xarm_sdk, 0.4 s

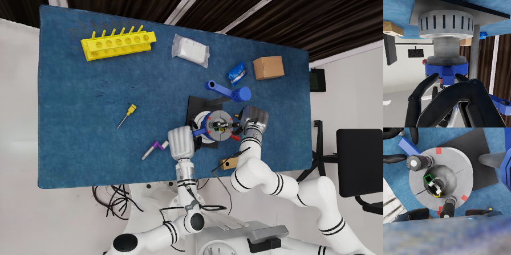R 409 -24 189, -10 9 -99, 86 -49 -13, 50, tips -13 91 127, -29 132 148, -26 72 85, -38 80 64, -56 81 57. L 384 93 118, 32 -92 -21, 94 33 0, 27, tips 24 96 112, 48 124 136, 41 79 83, 54 82 67, 68 86 54. Camera 345 507 967, 6 -42 -91, -1 -91 42
right.set_servo_cartesian([408.5, -23.8, 188.9, -172.3, -1.5, 60.0])
right.set_gripper_position(437)
right.move_thumb(-13.2, 90.8, 126.7)
right.move_index(-28.6, 131.6, 147.6)
right.move_middle(-25.9, 71.6, 85.4)
right.move_ring(-37.6, 79.9, 64.4)
right.move_little(-55.7, 81.0, 57.0)
left.set_servo_cartesian([383.9, 93.2, 118.0, 178.8, 77.6, 108.1])
left.set_gripper_position(237)
left.move_thumb(23.5, 95.6, 111.8)
left.move_index(47.8, 123.8, 136.3)
left.move_middle(40.6, 79.3, 83.0)
left.move_ring(53.7, 82.0, 66.9)
left.move_little(68.0, 85.6, 54.2)

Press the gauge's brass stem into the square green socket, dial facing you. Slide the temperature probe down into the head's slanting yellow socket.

right.set_servo_cartesian([417.5, -36.8, 219.0, -171.5, -4.1, 63.9])
right.set_gripper_position(500)
right.move_index(-28.6, 131.5, 147.6)
left.set_servo_cartesian([386.5, 141.9, 108.5, 183.7, 72.5, 116.0])
left.set_gripper_position(296)
left.move_index(47.8, 123.3, 136.2)
